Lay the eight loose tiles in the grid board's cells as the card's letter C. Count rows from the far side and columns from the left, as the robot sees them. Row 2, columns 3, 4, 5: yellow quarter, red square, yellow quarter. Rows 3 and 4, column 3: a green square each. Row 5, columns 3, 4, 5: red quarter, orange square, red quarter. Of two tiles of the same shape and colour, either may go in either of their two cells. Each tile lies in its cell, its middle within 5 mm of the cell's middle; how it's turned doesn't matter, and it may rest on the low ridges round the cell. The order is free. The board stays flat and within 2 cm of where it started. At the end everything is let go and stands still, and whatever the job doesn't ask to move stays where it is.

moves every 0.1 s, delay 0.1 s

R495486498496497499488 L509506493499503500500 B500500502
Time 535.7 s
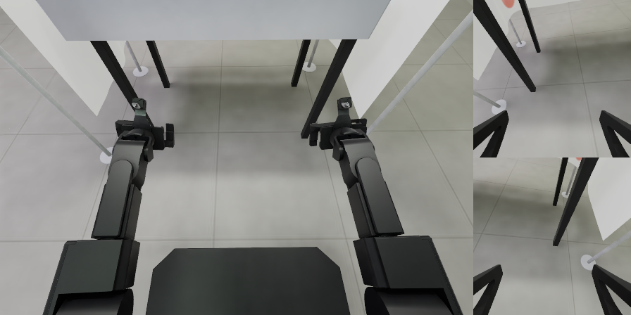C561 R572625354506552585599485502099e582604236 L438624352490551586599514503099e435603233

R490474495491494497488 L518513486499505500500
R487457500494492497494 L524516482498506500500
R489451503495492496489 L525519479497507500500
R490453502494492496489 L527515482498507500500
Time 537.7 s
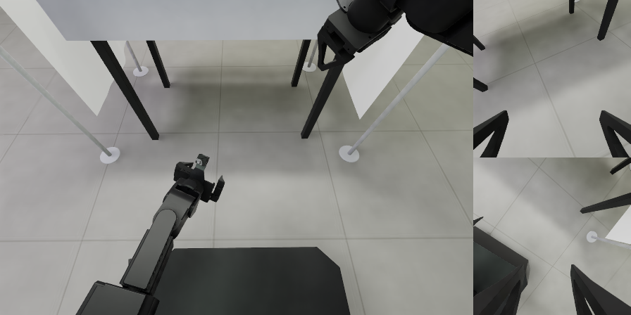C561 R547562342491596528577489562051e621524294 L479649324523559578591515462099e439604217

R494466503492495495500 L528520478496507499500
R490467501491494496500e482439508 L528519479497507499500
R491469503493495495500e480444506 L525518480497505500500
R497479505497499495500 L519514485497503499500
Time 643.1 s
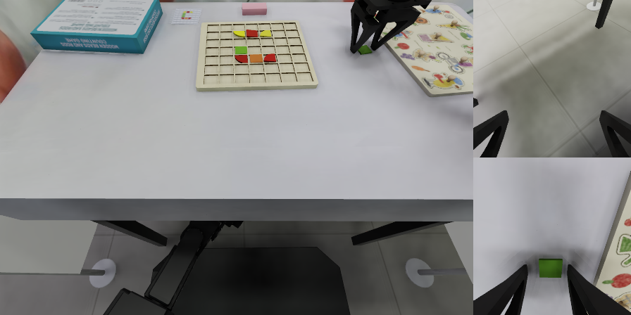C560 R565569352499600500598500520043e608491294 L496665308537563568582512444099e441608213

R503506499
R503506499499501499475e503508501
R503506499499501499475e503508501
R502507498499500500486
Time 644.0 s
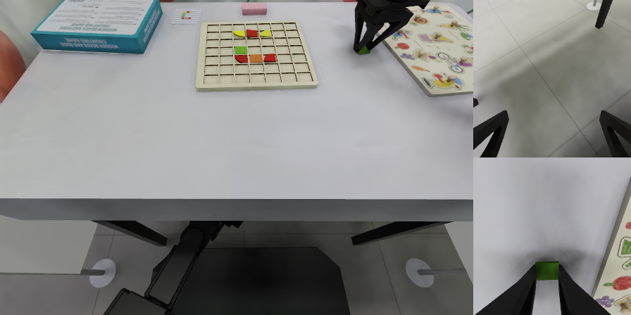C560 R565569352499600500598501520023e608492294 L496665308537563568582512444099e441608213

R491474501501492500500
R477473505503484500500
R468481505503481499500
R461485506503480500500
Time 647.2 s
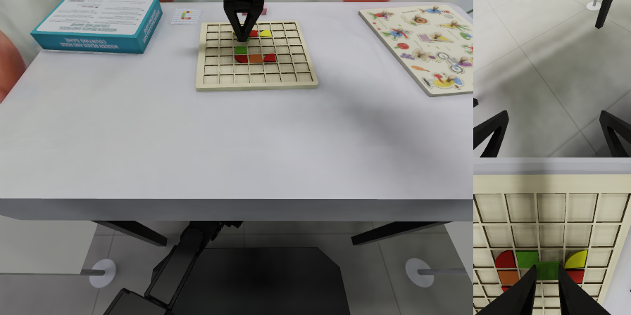C560 R502564356499600499499501600023e557491311 L496665308537563568582512444099e441608213

R494496500
R494496500
R496496500
R498496501
R499497501
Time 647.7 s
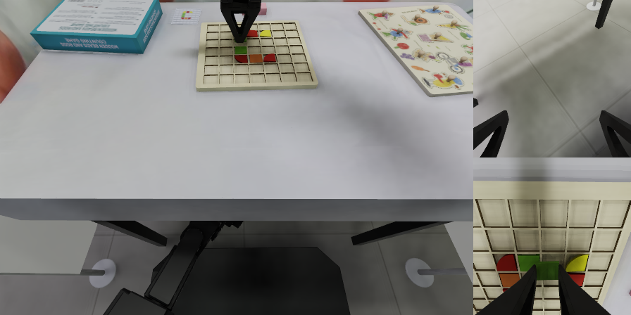C560 R501564355500600499497501600023e556491311 L496665308537563568582512444099e441608213

R499497501
R499497501
R499497501
R499498501
R499498501
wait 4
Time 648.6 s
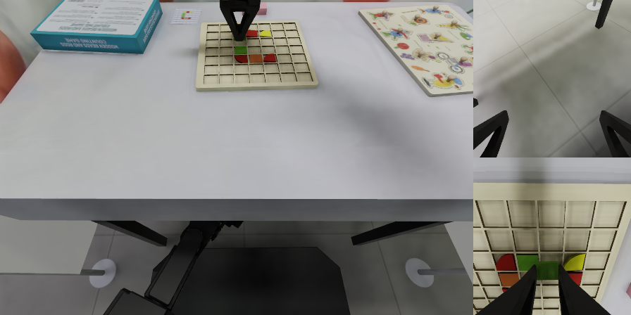C560 R501564356500600500498500600023e556491310 L496665308537563568582512444099e441608213

hold
R501502502
R500505503500502500500
R500505503
R500507500
R501509500
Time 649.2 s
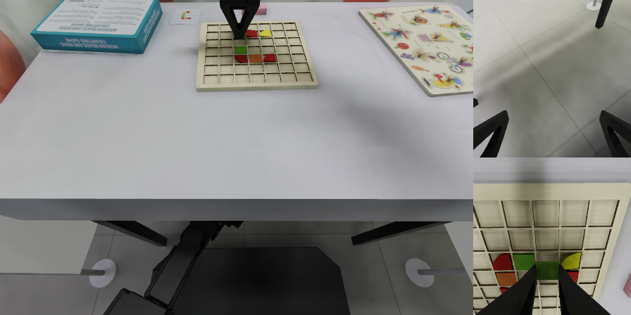C560 R501563357500600501499499600023e556491310 L496665308537563568582512444099e441608213

R501509500
R501509499
R501509498
R501509497
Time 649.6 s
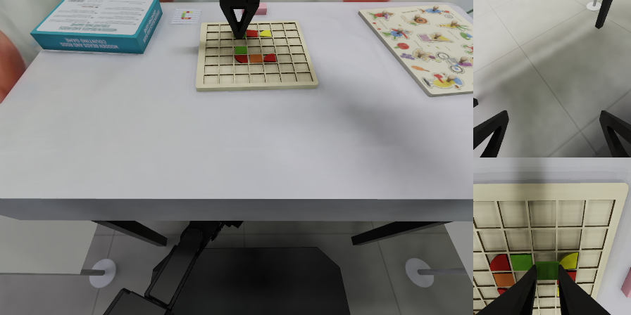C560 R501563358500600501499499600023e555491311 L496665308537563568582512444099e441608213

R501509497
R501507498
R501503498
hold
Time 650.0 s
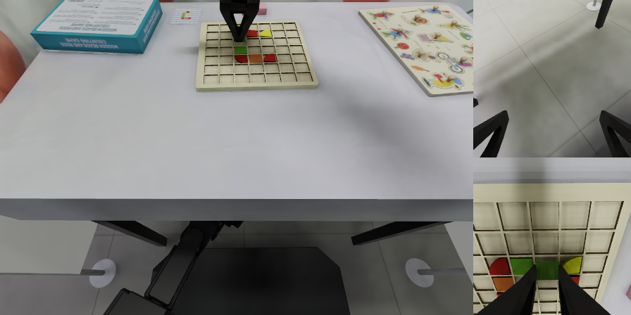C560 R501565357500600500499500600023e555492311 L496665308537563568582512444099e441608213

hold
R501501500499500500514
R501500500500500500507
hold
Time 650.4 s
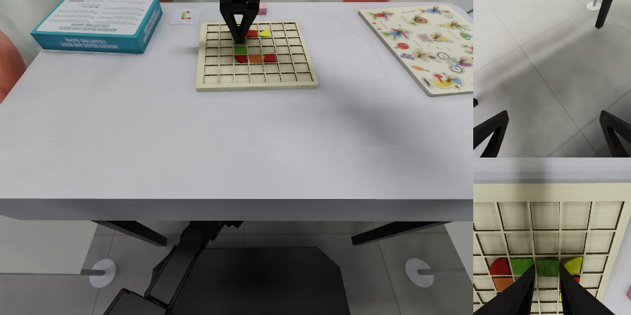C560 R501565357500600500499500600029e555492311 L496665308537563568582512444099e441608213

hold
hold
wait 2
R501493500
R501486500
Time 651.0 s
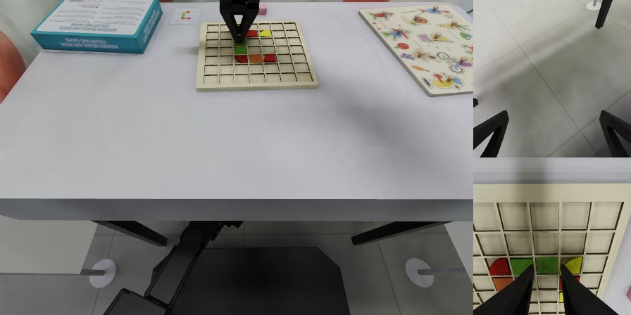C560 R501565357500600500499500600030e556492311 L496665308537563568582512444099e441608213

R512475498500500501511
R524464497500500501511
R535460496501500501507
R538463497
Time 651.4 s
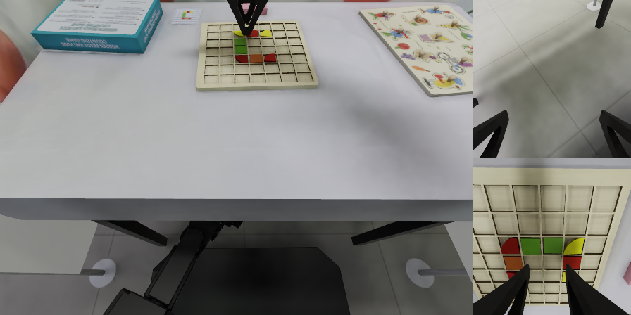C560 R506558356501600500498500600039e560488309 L496665308537563568582512444099e441608213

R533465492
R530465491e524473483
R517476494e513479488
R508488499
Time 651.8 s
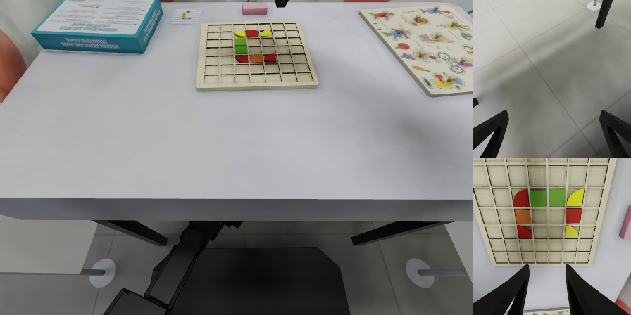C560 R519545354500600500499500600040e571480305 L496665308537563568582512444099e441608213

R499499497
R499502497
R499502497
R499502497
R499501497
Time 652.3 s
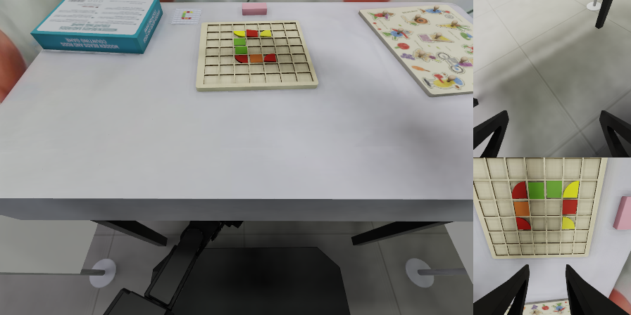C560 R521543355501600501499499600040e572477303 L496665308537563568582512444099e441608213

R499501498
hold
hold
hold
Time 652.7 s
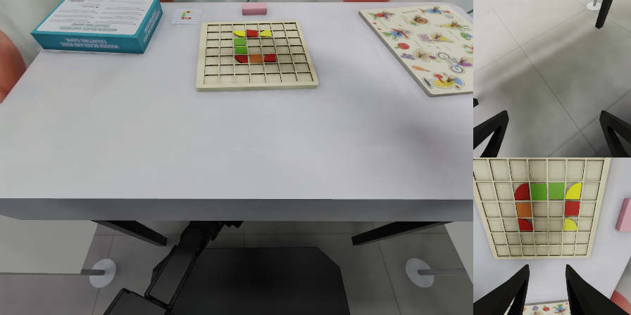C560 R520543354500600501498499600040e572477303 L496665308537563568582512444099e441608213

hold
hold
hold
hold
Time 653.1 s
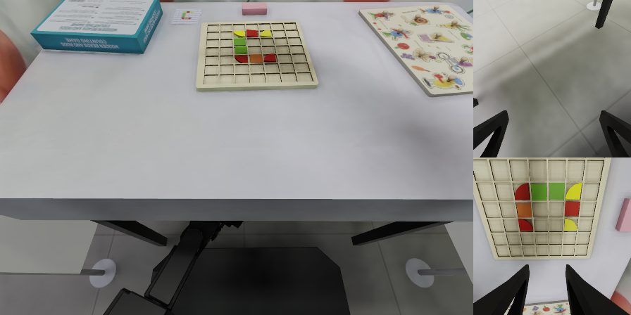C560 R520543354500600501498499600040e572477303 L496665308537563568582512444099e441608213

hold
hold
hold
hold
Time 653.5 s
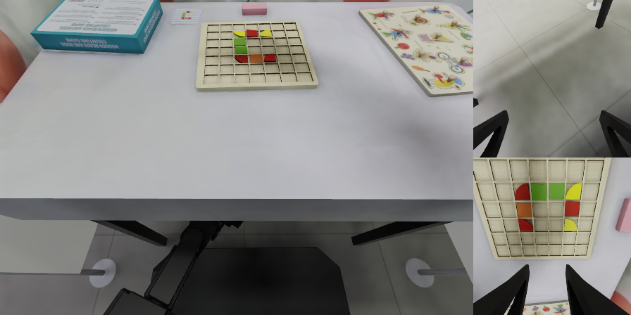C560 R520543354500600501498499600040e572477303 L496665308537563568582512444099e441608213

hold
hold
hold
hold
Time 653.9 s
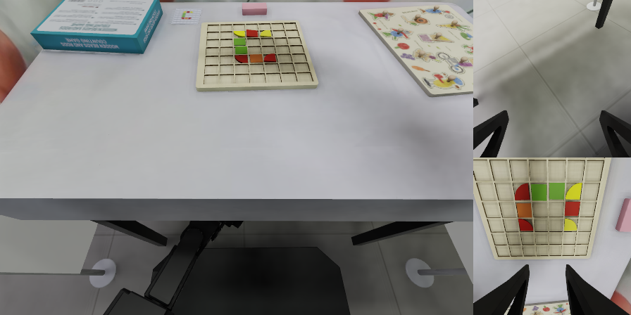C560 R520543354500600501498499600040e572477303 L496665308537563568582512444099e441608213

done
